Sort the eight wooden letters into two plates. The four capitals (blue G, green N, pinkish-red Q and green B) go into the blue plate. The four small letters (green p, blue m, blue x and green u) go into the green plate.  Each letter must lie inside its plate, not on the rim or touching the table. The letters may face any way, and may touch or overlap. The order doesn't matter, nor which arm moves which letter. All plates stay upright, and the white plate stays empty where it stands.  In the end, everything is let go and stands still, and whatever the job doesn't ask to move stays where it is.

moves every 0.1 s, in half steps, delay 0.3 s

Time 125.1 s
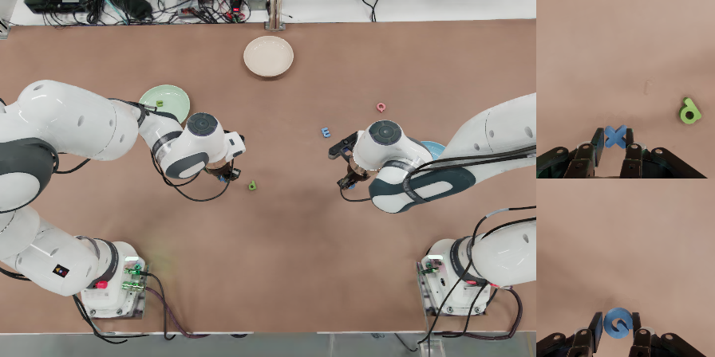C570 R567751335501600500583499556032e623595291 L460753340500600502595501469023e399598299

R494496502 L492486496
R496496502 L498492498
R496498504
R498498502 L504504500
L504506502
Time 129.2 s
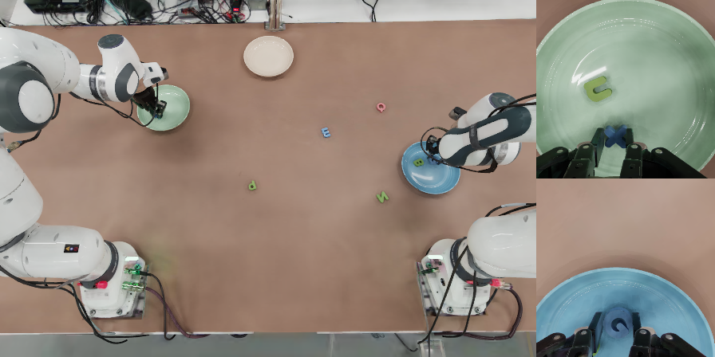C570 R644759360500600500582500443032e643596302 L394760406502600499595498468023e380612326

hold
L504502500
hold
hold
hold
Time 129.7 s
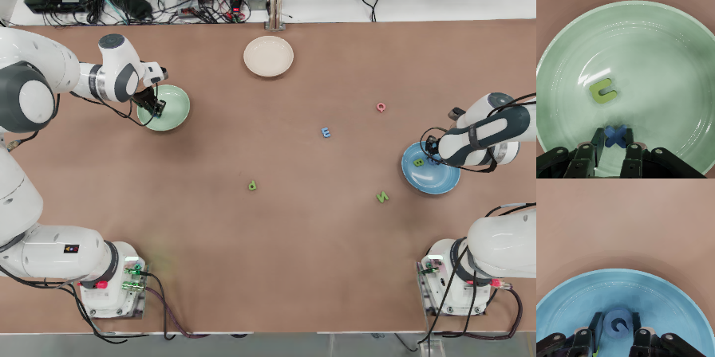C570 R644760360500600499582499442032e643597304 L393760407500600500594500467023e380612326

hold
hold
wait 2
R500498498500500500514 L500500500500500500514
R500498498500500500513 L500500500500500500513
R500498498500500500513 L500500500500500500513
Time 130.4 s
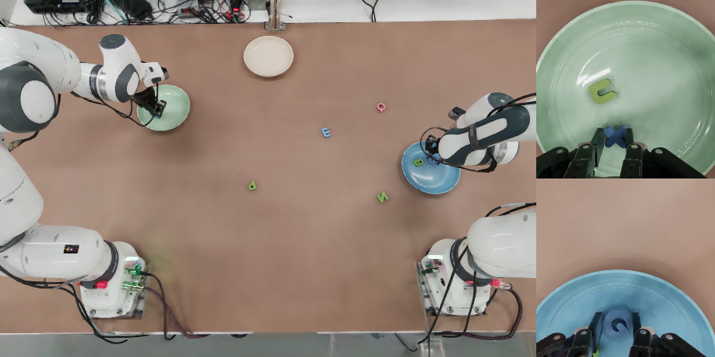C570 R644760360500600499582500442032e643597304 L393760407500600500595500468023e380612327

R500498498500500500510 L500500500500500500507
R498478498 L502478500
R496458496 L504458500
R462430484500486502500 L542432494
R430402470498472502500 L578408482
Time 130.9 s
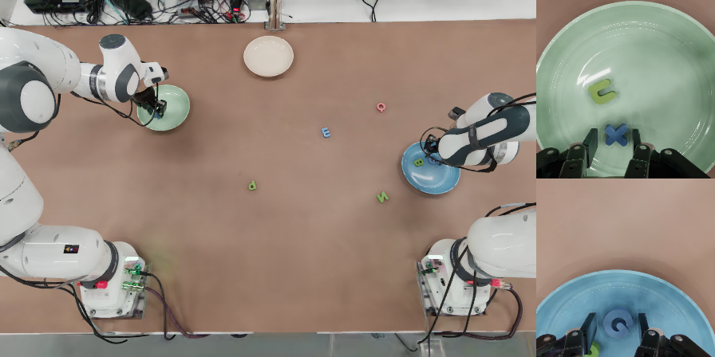C570 R644760360500600499582500442044e642596303 L393760408500600500595500468036e380612326

R386406443498448504500 L630414471498504498500
R354422417498430504500 L668430463500510498500
R341448387496414504500 L684454459502518498518
R343470371494406504500 L686476457502524498518
R357484365492402502500 L680488461504530496518
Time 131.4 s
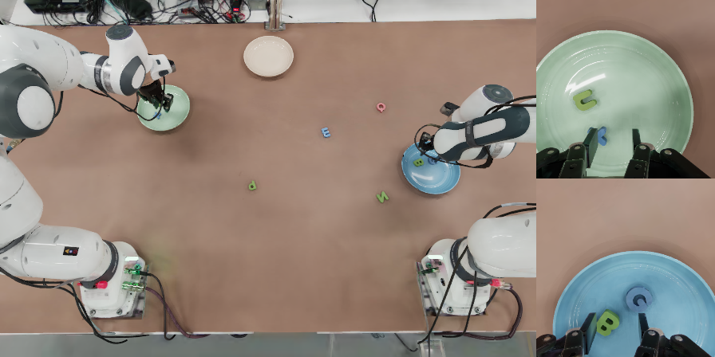C570 R634752359500600497589499455044e639593294 L404751409500600502594501467036e384610323

R371492367492400502500 L676492469506532496505
R397512383492406502500 L676498477508536494500
R417528398492414502500 L680502483508538492500
R452548432494436502500 L684506485508540492500
R476566462494454504500 L686506487508542490500
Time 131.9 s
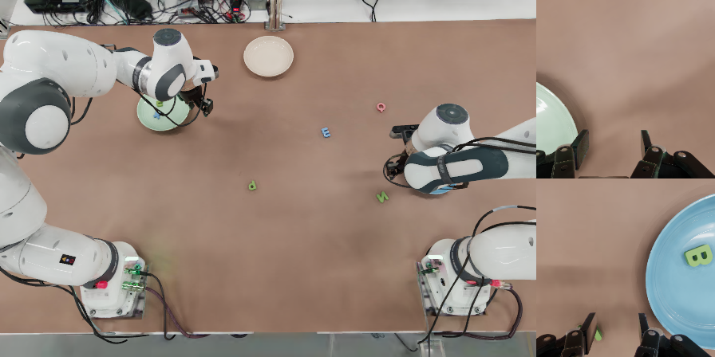C570 R605749338503600493599498513044e632591279 L440747402502600505587501451054e394609320

R494568482494474502500 L688506487508544490500
R500564490492484502500 L688506487508544488500
R502546496494494502500 L688504487508546488500
R500526504 L690504489506546488500
R498510508 L690504489506546488500
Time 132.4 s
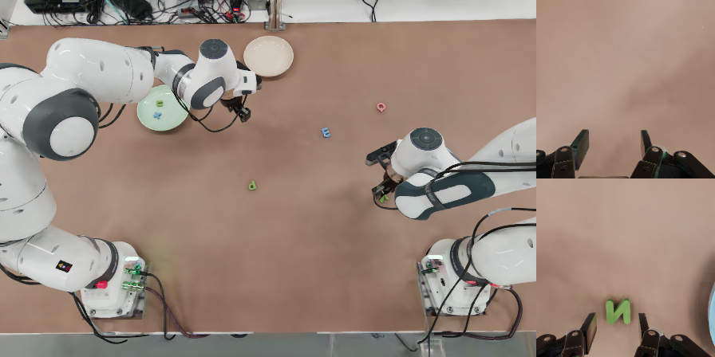C570 R596756327506600493589498547044e628592284 L475747397509599510572501431054e404614322

R498502510 L692504491504544488500
R500500508 L692504489504542490500
R502500506 L692504489502538492500
R502500506 L690506491502534492500
R502500504 L688508491500530492500
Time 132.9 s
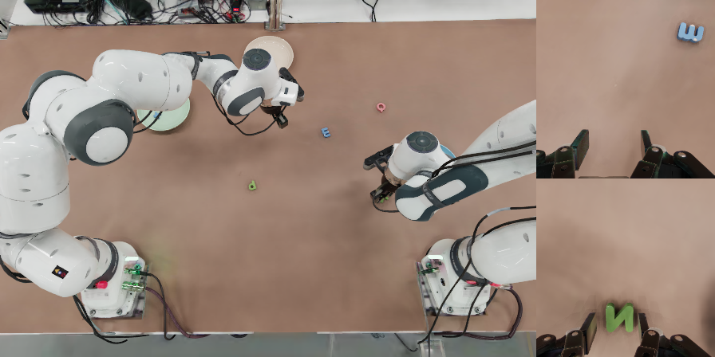C570 R596761326505599491588500548044e626594292 L510747393519597512551501414054e417626325

L668526495498522494500
L648542499498514496500
L602562507498508496500
L562576514498506496500
L528568518
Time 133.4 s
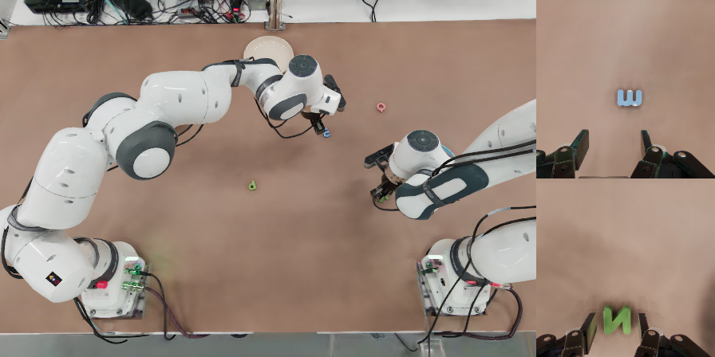C570 R596761327505600491588500547044e626594292 L542749388524596511536501407054e431644325

L508550520
L504520518
L506496512
L506486506
L506484502
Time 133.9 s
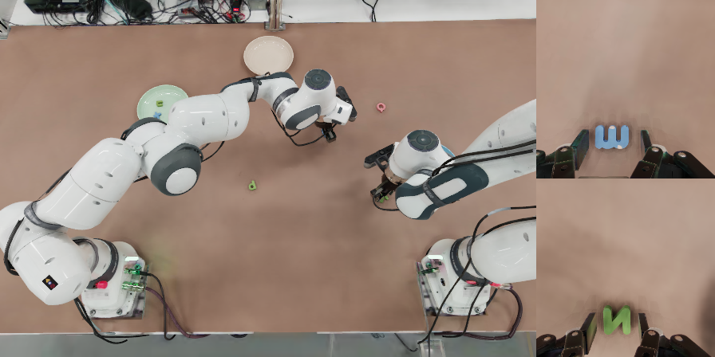C570 R596761327505600491588500547044e626594292 L551763389525596509534500406054e439664324

L504486500
L502488498
L502492498
L500494498
L502498496
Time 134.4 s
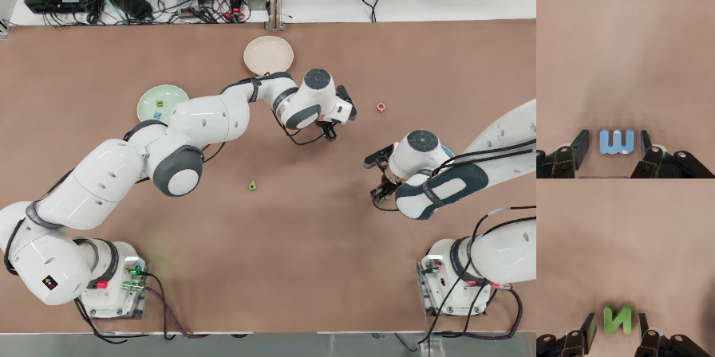C570 R596761327505599491588500548044e626594293 L552762390526596510534501406054e439666324

L502500496
L502500496
L502500496
L502500496
hold
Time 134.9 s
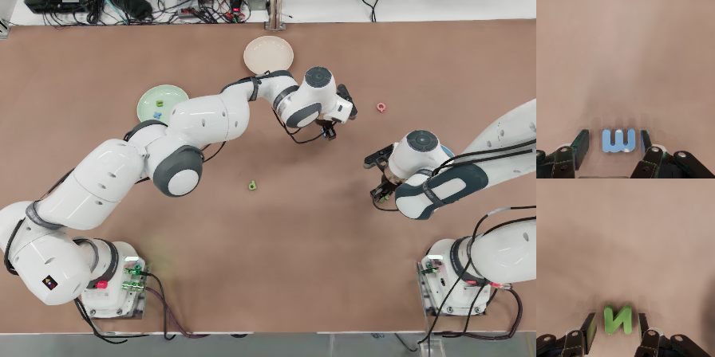C570 R596761327505599491588500548044e626594293 L552761390525596510532501405054e440666324

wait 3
R502504498 L500504498498496504500
R502508498 L500508496496494506500
R502508498 L502506496496496506500
R502508498 L508504498
R502506500 L512502498
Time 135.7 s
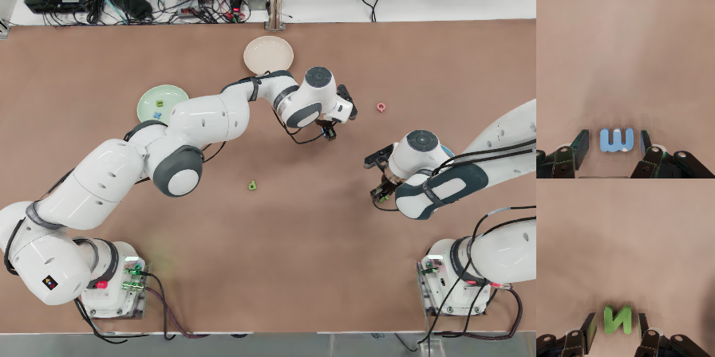C570 R596761327505599491588500548044e626594293 L552762390525596509532501405054e440667324

R500504502 L512502498
R500504504502502502460 L510500496502498500460
R500502504502502502460 L510498494502498500460
R500502504502502502460 L506498496502498500460
R502502502500502500470 L504498498502498500463
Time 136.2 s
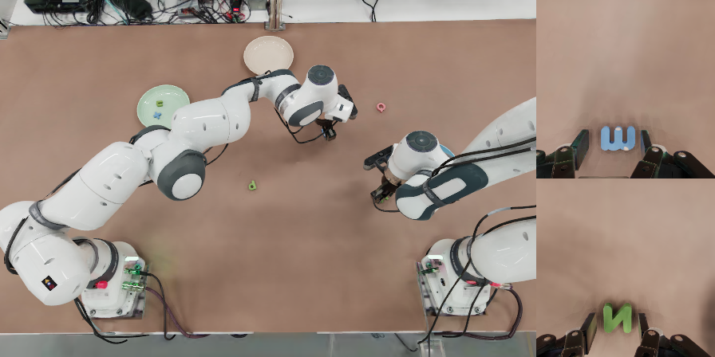C570 R597762326506599490587500549044e626595294 L551763390522597507534499406054e441671323

R502502500500502500472 L498500502502498500465
R502502500500502500472 L496500506502498502465
R500492500500502500472 L494490506502498500465
R500482500 L496480504
R498460500 L494458500
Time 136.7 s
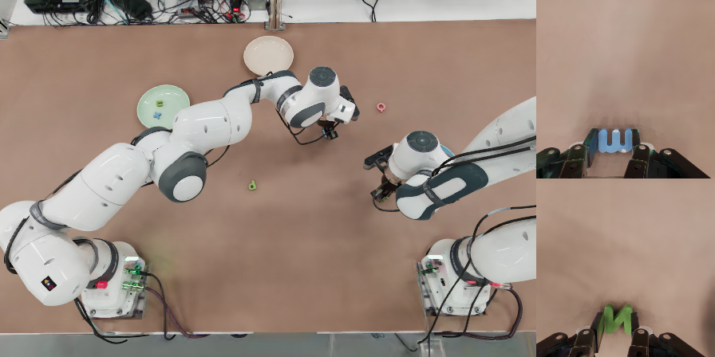C570 R596762326505599491587500549028e626595294 L553762389523597507533499406035e441671322

R498438502 L490438496
R498424502 L486430494
R498416504 L478432490
R496430498504494500490 L474452490
R496448492504494500490 L472474488
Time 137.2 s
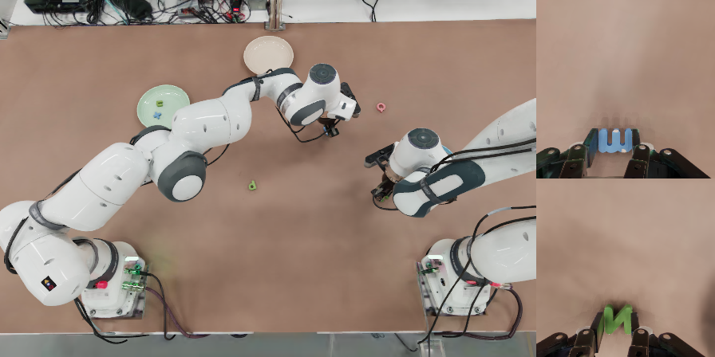C570 R596760327505599489588501547028e626594292 L554758390524597509534500406035e441670322

R494464486 L474490488496500506490
R496476482 L476500488
R498482480 L480500490
R498482480 L482498490
R498482484 L482500490
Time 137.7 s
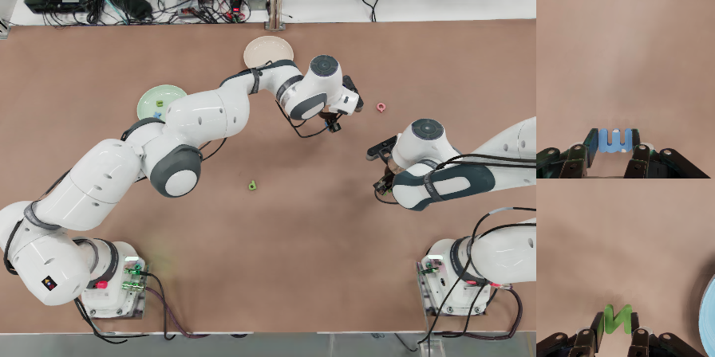C570 R596753330506599491588499547028e629592281 L553751390524597509534501406035e440662322

R498480492 L482504486
R500482502 L486510484
R500486506 L490514484
R500492508 L496512488
R498500504 L502508494
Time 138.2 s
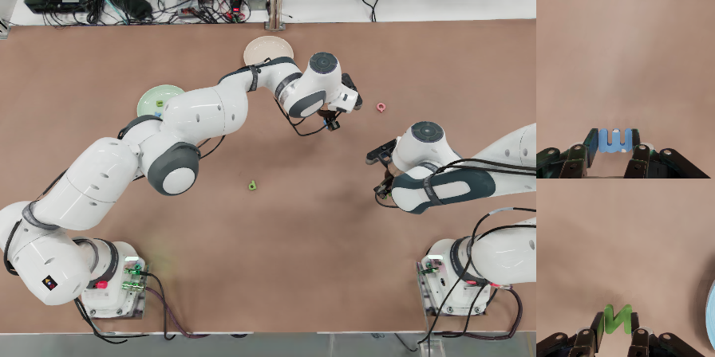C570 R596752326506599489587500549028e629591278 L552749391523597509535501406035e439660323

R498504502 L504504498
R498506500 L506500502
R498506500 L506498502
R498506500 L506498502
R498506500 L506498502
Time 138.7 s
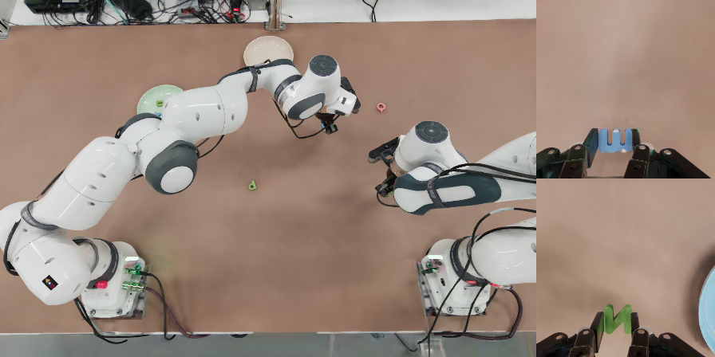C570 R596750327505599492587499549028e630591274 L550751388521597508534500406035e439659323

R498506500 L506498502
R498506500 L506498502
R498506500 L506500502
R498506500 L504500504
R496506502 L502500504
R496504502 L502500504
R496502506
R494500508
R496498508 L502504500
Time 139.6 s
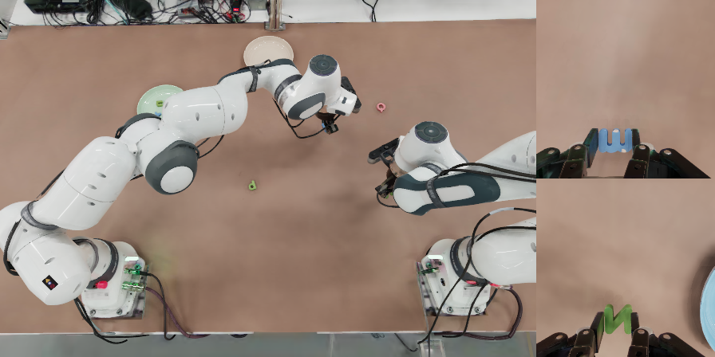C570 R597750326506599491587500549028e630591275 L550751389522597508534500406035e439659323

R498498506 L502504500
R500500504 L502504500
L502504500
L502504500
L500504500
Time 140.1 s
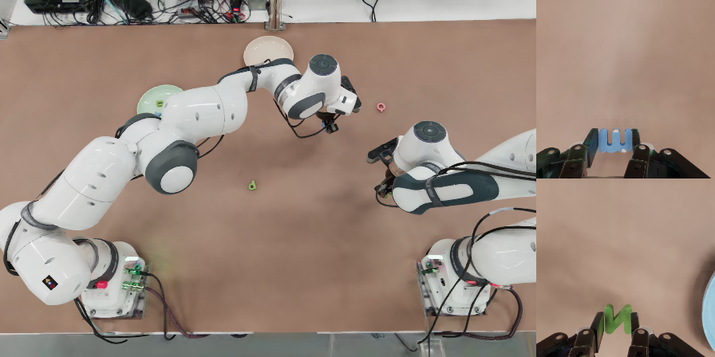C570 R596750327505599491587500549028e630591275 L551750389522597508534500406035e439659323

hold
hold
hold
hold
hold
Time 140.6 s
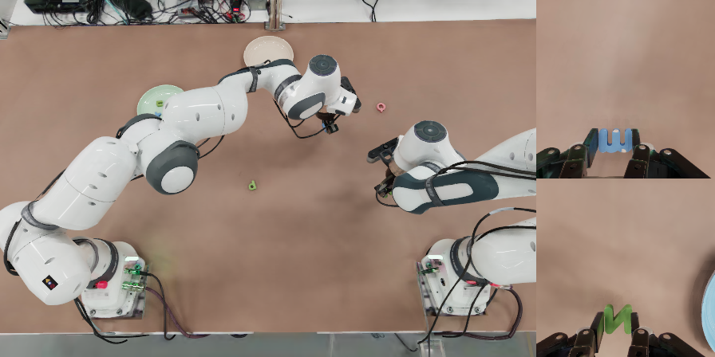C570 R596751327505599491587500549028e630591276 L551751389522597508535500406035e439659323

R512494508 L482492504
R524488518 L464484508500498500490
R558476538 L418474518
R588466555 L374466521500496500490
R624466567 L328466521
R648466573 L296468517498496506490
R662474565 L278476509498496506490
R666480555502498496490 L274484501498496506490
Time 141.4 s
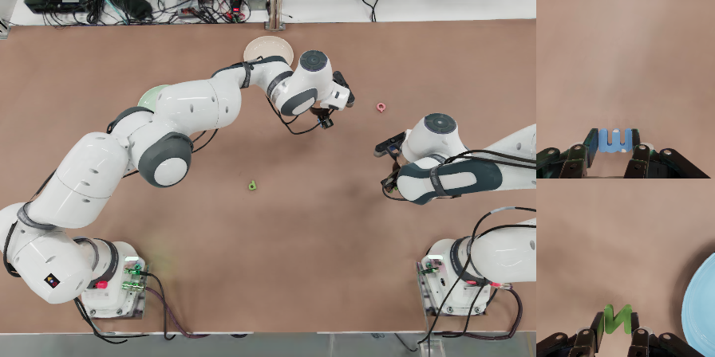C570 R603750332503599489588502548028e632591277 L545750394525596510537500407035e434653326

R658490539502498494490 L278490495498496504490
R648500529502496494490 L282492493
R620522519500496496490 L286492495498496504490
R594542513 L288492499
R554560506 L292490501500494502490
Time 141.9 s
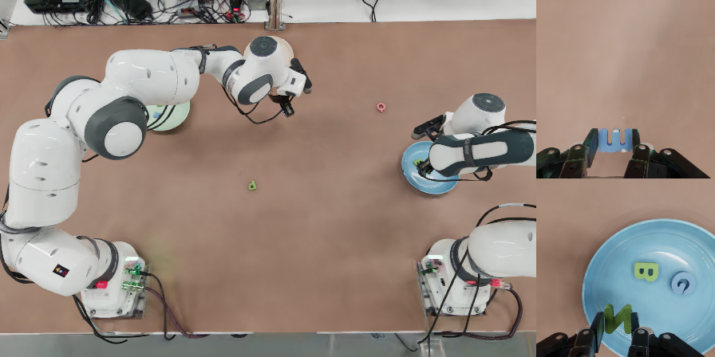C570 R632748345503599490588502547028e637591280 L511747404523597510541500409035e416632331

R526570504 L296490501500494502490
R506562502498496498490 L296490501500494502490
R498550504 L298490501500494502490
R498530504 L302488503
R498512504 L304488505500494502490
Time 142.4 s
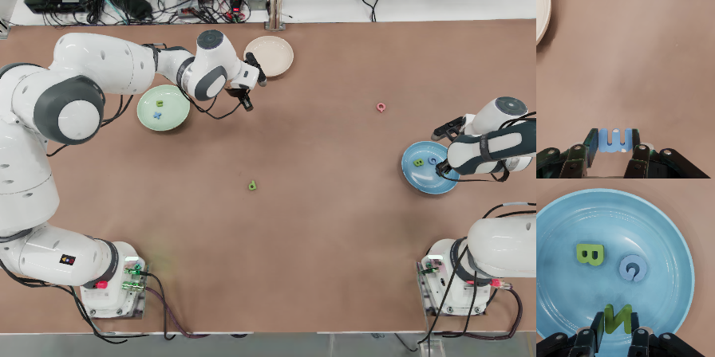C570 R647755346504600491588501548028e641592289 L476748410522597511545500410035e399621331

L306488505
R498498504 L308490505500494500490
R498498504 L314492503
R498498504 L322496503502496500490
R498498504 L344512497
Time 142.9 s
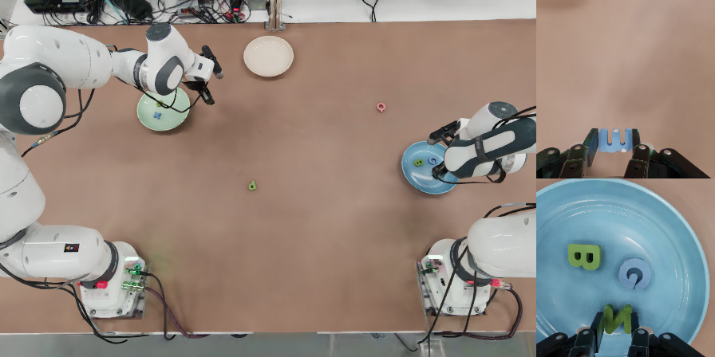C570 R647760346503599490587502549028e642595298 L442748417522597511548499412035e384615329

R498498504 L368524493
R498498504 L416542486
R498498504 L454560482
R498498504 L482562482
R498498504 L492558482
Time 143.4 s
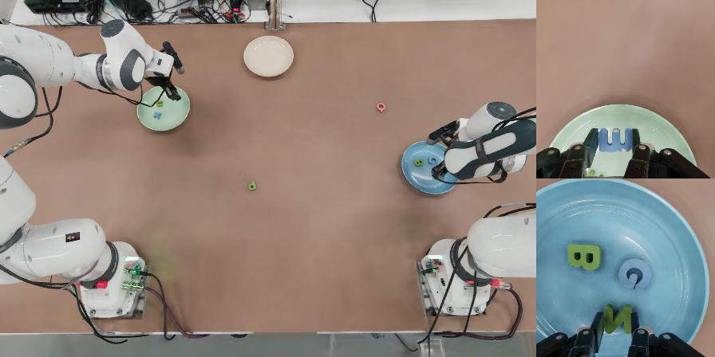C570 R647760346504599490587501549028e643595298 L412750422521597512550500413035e372615329

R498498504 L490540486
R498498504 L486522490
R498498504 L482508492502502506490
R498498504 L482502494502502506490
R498498504 L482502494502502506490
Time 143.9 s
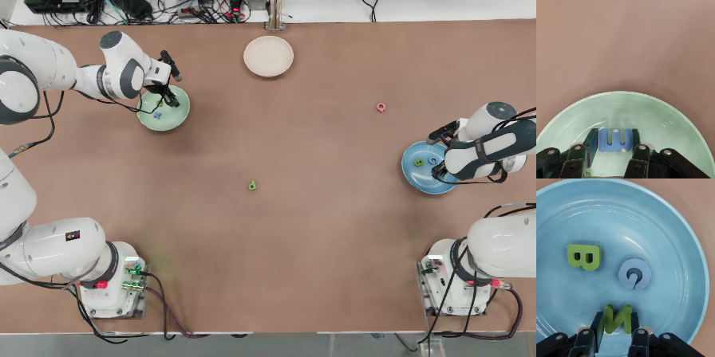C570 R647760346504599490587501549028e643595298 L410759421523597511551498414035e370619332

R498498504 L484500494
R498498504 L488498492
R498498504 L492496492
R498498504 L494494490
R498498504 L496494490
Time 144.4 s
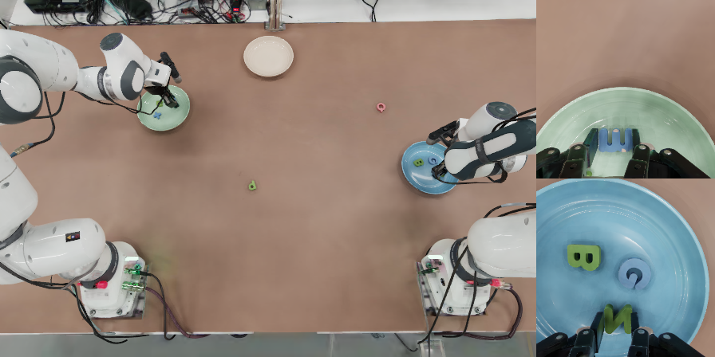C570 R647760346505599490588501548028e643595298 L409760421522597512550499414035e370619333

R498498504 L496494490
R498498504 L496496492
R498498504 L498498496
hold
R498500496
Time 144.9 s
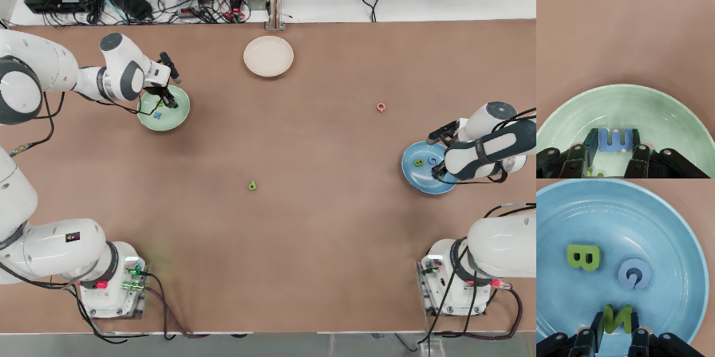C570 R647760346505599490588501548028e643595298 L408760420521597512550500413035e371618332

R498500490
R498500490
R498500490
R498500490
R498500490
R498500490
R498500494
R498500496
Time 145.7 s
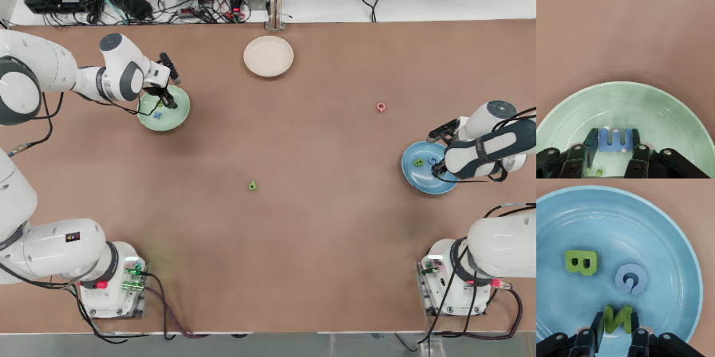C570 R647760348505600492588500548028e643595298 L408759420521597512549500413035e371618332

hold
hold
hold
hold
R500498500500500500514 L500502502500500500514
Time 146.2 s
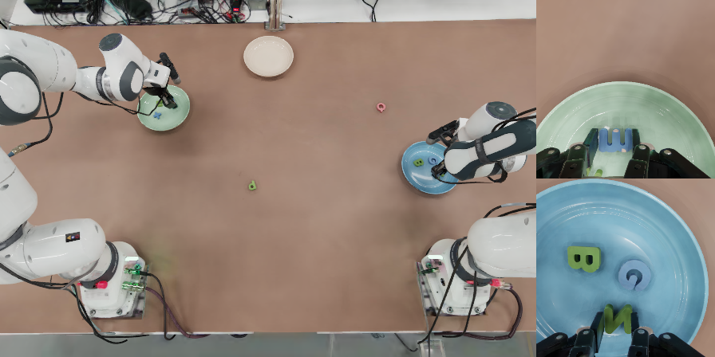C570 R647760347505599491588500548028e642595298 L408759420521597512550500413035e371618332

R500496500500500500513 L500502502500500500513
R500496500500500500513 L500502502500500500513
R500496502500500500510 L500502502500500500509
R500478504 L502482500
R498460506 L504462498
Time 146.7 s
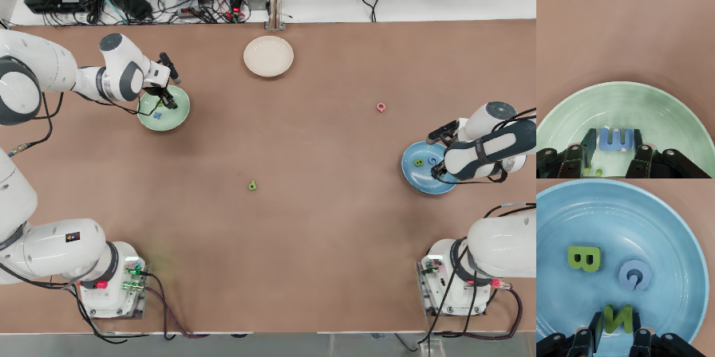C570 R647760346505599491588500548037e642595298 L408759420521597512550500413044e371618331

R484430534 L528434472500498500500
R470404562 L552408444500494500500
R443412606506500502500 L585414398496480502500
R419430638508502504500 L605430359492468506500
R405462653508504506510 L617454335490452508494
